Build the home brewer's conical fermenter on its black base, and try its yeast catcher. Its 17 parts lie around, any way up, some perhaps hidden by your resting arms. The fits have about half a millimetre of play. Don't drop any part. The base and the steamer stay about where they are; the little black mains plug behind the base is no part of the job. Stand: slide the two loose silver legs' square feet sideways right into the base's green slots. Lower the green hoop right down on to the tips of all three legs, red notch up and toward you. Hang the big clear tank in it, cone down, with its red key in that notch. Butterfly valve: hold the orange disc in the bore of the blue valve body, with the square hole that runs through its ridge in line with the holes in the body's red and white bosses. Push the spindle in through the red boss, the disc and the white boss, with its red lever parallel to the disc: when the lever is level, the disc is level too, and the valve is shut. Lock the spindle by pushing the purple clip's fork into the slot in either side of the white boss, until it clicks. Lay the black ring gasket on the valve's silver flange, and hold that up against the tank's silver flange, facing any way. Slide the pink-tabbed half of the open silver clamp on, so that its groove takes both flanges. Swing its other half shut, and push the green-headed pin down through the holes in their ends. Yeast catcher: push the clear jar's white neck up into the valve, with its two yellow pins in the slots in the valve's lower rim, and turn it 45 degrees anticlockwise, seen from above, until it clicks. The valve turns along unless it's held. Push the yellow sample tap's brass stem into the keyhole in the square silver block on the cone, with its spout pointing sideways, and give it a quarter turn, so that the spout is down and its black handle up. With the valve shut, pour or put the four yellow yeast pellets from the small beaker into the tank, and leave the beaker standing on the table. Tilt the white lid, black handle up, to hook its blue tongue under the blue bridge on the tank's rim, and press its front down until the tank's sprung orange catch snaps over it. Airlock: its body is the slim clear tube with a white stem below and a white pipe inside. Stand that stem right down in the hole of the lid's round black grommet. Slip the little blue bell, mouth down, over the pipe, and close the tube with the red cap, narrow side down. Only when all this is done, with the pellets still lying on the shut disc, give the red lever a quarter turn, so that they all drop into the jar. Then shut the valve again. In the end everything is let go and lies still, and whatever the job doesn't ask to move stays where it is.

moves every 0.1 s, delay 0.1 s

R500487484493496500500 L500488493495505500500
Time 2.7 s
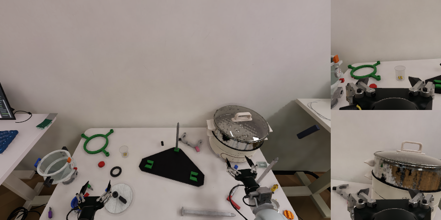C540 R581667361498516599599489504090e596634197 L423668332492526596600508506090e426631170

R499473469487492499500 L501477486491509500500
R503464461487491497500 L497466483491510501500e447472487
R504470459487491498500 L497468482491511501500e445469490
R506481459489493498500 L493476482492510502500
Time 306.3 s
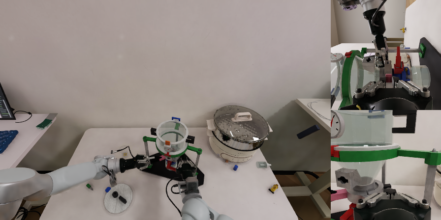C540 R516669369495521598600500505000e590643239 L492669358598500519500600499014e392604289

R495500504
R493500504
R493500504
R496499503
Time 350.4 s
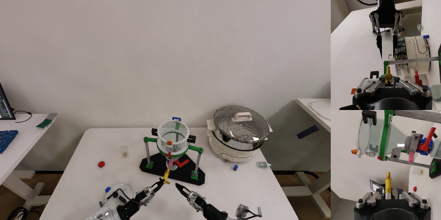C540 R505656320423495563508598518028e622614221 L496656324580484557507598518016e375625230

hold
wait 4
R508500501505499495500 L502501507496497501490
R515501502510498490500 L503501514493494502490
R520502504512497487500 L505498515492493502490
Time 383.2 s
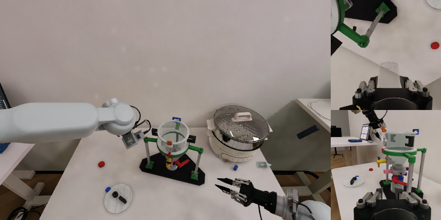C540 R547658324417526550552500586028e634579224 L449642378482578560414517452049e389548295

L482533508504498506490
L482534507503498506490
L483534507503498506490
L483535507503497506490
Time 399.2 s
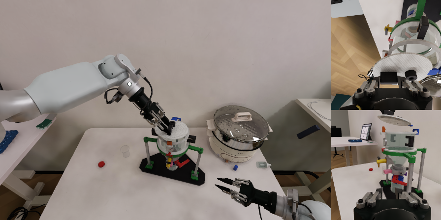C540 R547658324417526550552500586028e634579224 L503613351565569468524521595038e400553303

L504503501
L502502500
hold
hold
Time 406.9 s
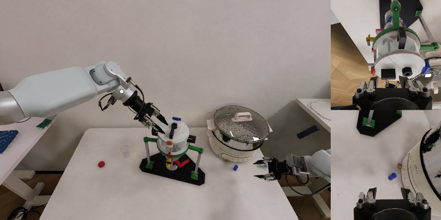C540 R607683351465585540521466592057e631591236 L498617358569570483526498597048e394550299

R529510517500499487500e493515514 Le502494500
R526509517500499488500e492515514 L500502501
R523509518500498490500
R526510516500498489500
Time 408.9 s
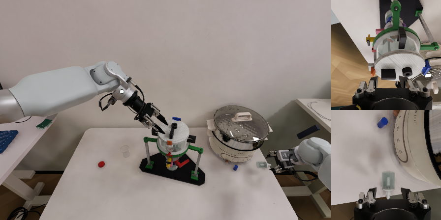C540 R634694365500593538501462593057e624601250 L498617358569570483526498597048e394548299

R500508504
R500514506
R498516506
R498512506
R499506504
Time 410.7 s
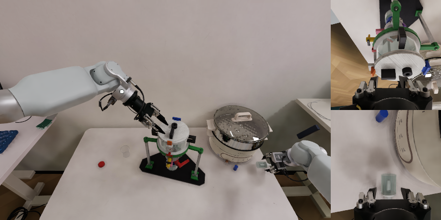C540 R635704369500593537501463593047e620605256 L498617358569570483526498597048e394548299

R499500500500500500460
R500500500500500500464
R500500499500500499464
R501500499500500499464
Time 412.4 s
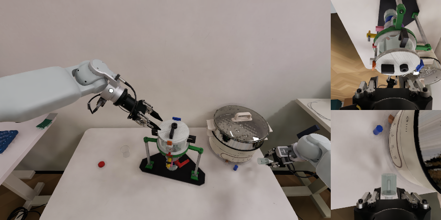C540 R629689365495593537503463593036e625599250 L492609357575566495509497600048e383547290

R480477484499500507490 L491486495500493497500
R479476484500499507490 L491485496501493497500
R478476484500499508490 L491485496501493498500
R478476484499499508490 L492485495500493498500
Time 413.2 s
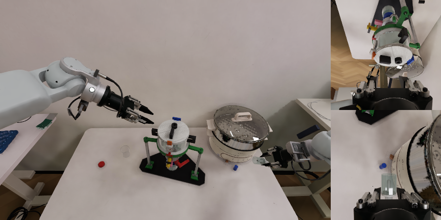C540 R610670355473589536510465593036e631590239 L485598356579560512487497599048e370547276

R474476494499499509490 L492486495501492497500
R474475497499500510490 L492486495500492497500
R472475498500499510490 L492485495500493497500
R473475501500499510490 L491485496500493498500
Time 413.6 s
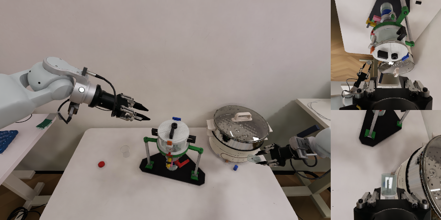C540 R599661353460585534514468594036e632588237 L481593355579557522476497597048e365549269

R472475503500499511490 L491485496501493498500
R471475506500499512490 L492485495501493497500
R471474508500499512490 L491486495500493497500
R472474511500500512490 L491486495500493497500
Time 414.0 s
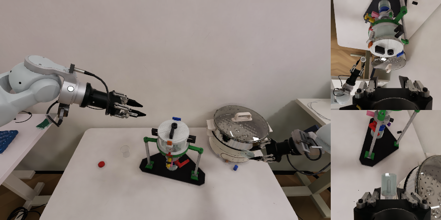C540 R587652353446578533517472594036e631589239 L477587354578554530465498594048e362550262

R472473512500500512490 L492485496501493497500
R471474511500499513490 L492485495501493498500
R471473511500499513490 L491485495500492498500
R472475510500499512490 L491485496500493497500
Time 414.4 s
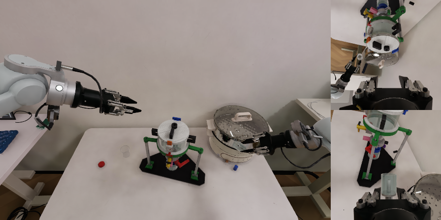C540 R576642357434568532521476595036e629593242 L473581353576551539454500589048e359552256

R470474509500499512490 L496492497501496498500
R469475507500499512490 L499497498
R469476506500499512490 L501500497e501492498
R469476505499499511490 Le501491498
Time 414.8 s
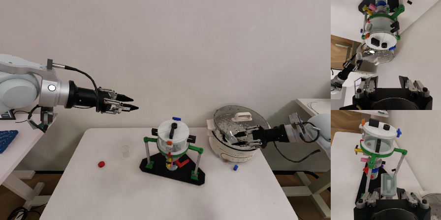C540 R565633359423556531524480595036e627596246 L472579352576549543451500587048e358552253

R467476504499499511490e497502508
R466476503500499511490e497501507
R468479502500499510490
R467479503500499511490
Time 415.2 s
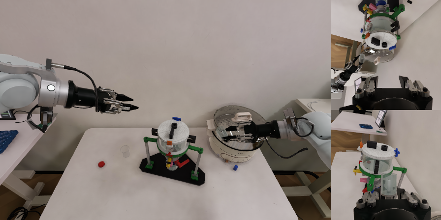C540 R553625361416544530526485595036e626598249 L472579352576549543451500587048e358551253

R466479503500499511490
R465482503499499510490
R464482503500498510490 Le502491499
R464482504500498510490 Le502490499
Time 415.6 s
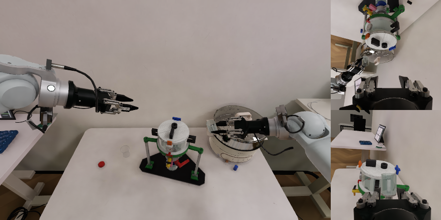C540 R540617362410532529527489596036e623602252 L472579352576549543451500587048e358550252

R464482505500499510490
R463482506500499510490
R464483506499498510490
R463485507499498510490
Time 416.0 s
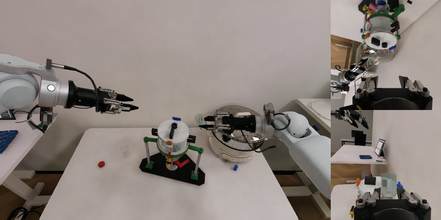C540 R527611365406521527527493596036e618608257 L472579352576550543451500587048e358548252

R464486510500499509490
R467488508500499508490
R477491505500499506490 Le502492500
R481495504500499506490 Le502491500
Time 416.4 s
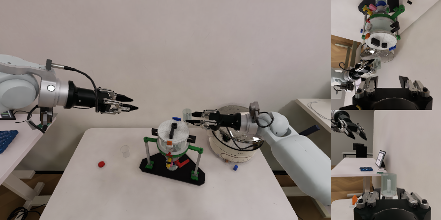C540 R515608368404511526526496596036e612613262 L472579352576549543451500587048e358548252

R483497505500500505490
R482498503499500505490
R485499502499499504490
R488500501500499504490
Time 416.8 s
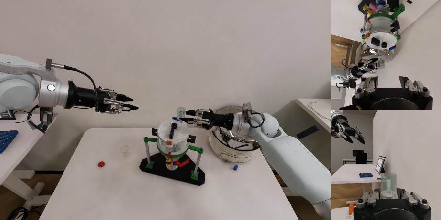C540 R509607369404505526526498596036e609616264 L472579352576550543451500587048e358546251

R490499502500500503490
R491499502499500503490
R491499501 Le502492500
R491500501500499503490 Le502492500
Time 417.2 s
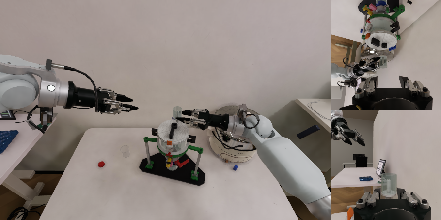C540 R506607370404502526526499596036e606618265 L472579352576549543451500587048e358546251

R493499501
R496500500
hold
hold
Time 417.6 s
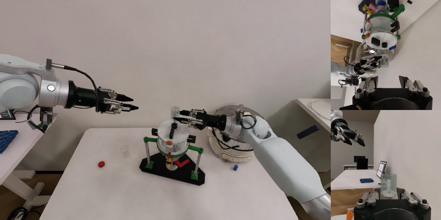C540 R505607370403501526526499597036e605618265 L472579352576550543451500587048e359544251

hold
hold
hold
hold
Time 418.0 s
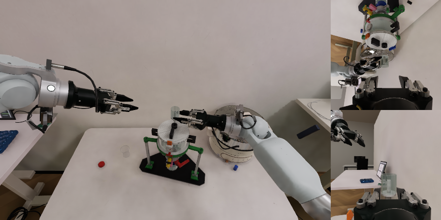C540 R504607370403500526526499597036e605619265 L472579352576549543451500587048e359544251

hold
R500504501
R499509501500500501490
R499512501
R499513499
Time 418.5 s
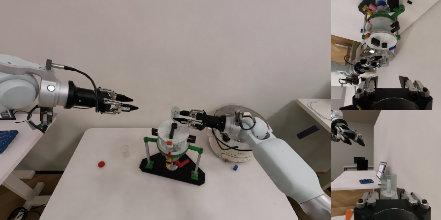C540 R504609370403499526526499597036e604619265 L472579352576549543451500587048e359544251

R499507500
R499507500
R500507500
R500507499
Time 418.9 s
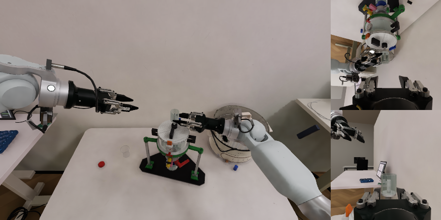C540 R504612370403499526526499597036e604620265 L472579352576549543451500587048e359544251

R500508500
R499508500
R500508500
R500505500
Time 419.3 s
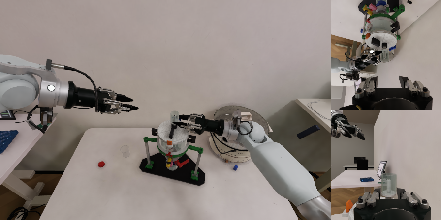C540 R504614370403499526526499597036e604621265 L472579352576549543451500587048e359544251

R500503500
hold
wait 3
R500501500500500500514
R500501500500500500512
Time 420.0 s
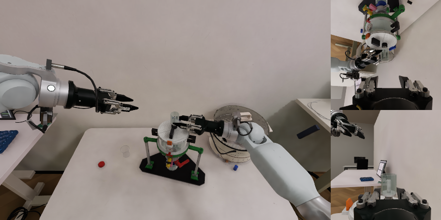C540 R504614370403499526526499597036e603621265 L472579352576549543451500587048e359544251

R500500500500500500510
hold
hold
hold
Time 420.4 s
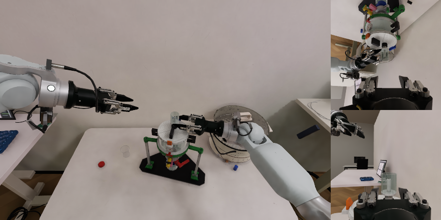C540 R504615370403499526526499597046e604621264 L472579352576549543451500587048e359544251

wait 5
R514500496
R529500493
R533502494500501498500
R531499494502498492500
R529494490504495487500
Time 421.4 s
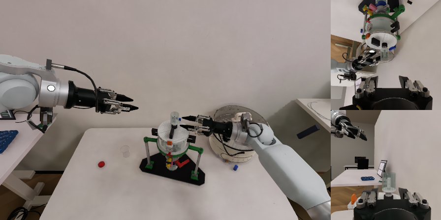C540 R514615366403502523523498597046e609617262 L472579352576549543451500587048e359544251

R531490492506494484500
R530493491507494483500
R528499491507494482500
R528505490506494482500
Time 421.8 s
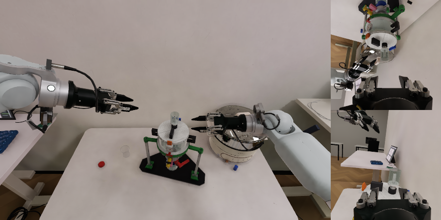C540 R525613362404524515512486598046e615608263 L472579352576549543451500587048e359544251

R528510491506493483500
R528514492507493483500e512472503
R528519495506494483500e511472503
R530522496506494482500
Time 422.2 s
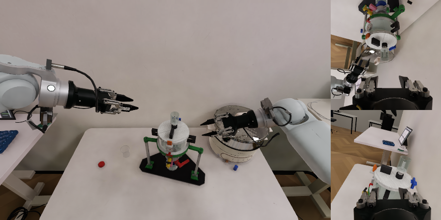C540 R534620357411545508496476597046e618600264 L472579352576549543451500587048e359544251

R529523498506493482500
R528523499506493483500
R527522500506493483500e505477504
R527523500506493483500e506475503
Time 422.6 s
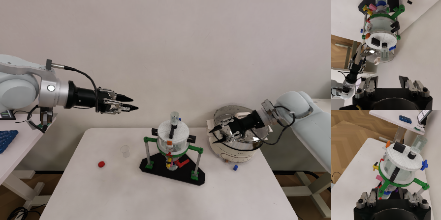C540 R545630355424565503479471594046e620593265 L472579352576549543451500587048e359544251

R530523501506494482500
R529523501506494482500
R527524499506493483500
R525524498506492483500e505482500
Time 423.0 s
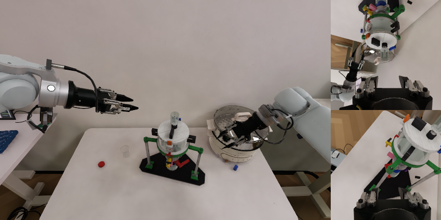C540 R556640356442582503463471588046e622586266 L472579352576549543451500587048e359544251

R526525498506493483500e506479499
R529524499506493482500
R528525499505493483500
R525527499505493484500
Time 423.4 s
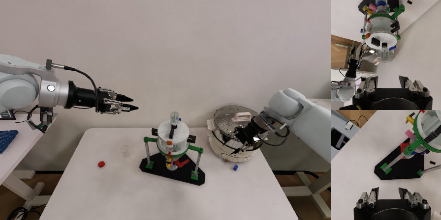C540 R567651355464593505447475581046e623582266 L472579352576549543451500587048e359544251

R515518498503495490500e503489498
R514520498503496491500e503489498
R522525501505495488500
R518524499503495489500
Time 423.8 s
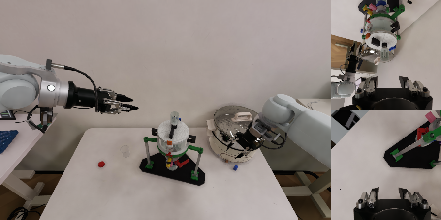C540 R574659356479597509438480576046e623580266 L472579352576549543451500587048e359544251

R515526499502496490500
R516531502503495489500
R515533500503495489500e498500503
R514534502503495490500e497500505
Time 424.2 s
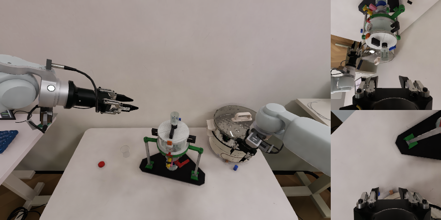C540 R580671356493599513431486571046e623581267 L472579352576549543451500587048e359544251

R516532506503495489500
R515530507503496490500
R509522503501497494500
R508519502501498495500
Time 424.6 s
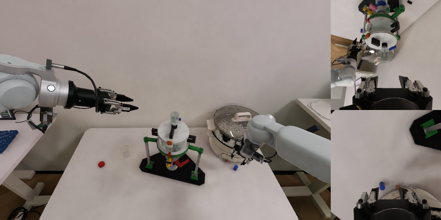C540 R586681359505599516425493566046e621582269 L472579352576549543451500587048e359544251

R509517506502498494500
R508518503501498495500
R506514503500499496500
R506511503500499496500
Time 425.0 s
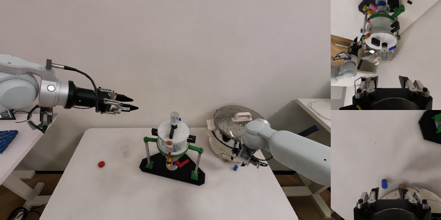C540 R589686361511598519423496564046e620584271 L472579352576549543451500587048e359544251

R504510502501499497500
R504509501
R505509501500499498500
R505508502500499497500
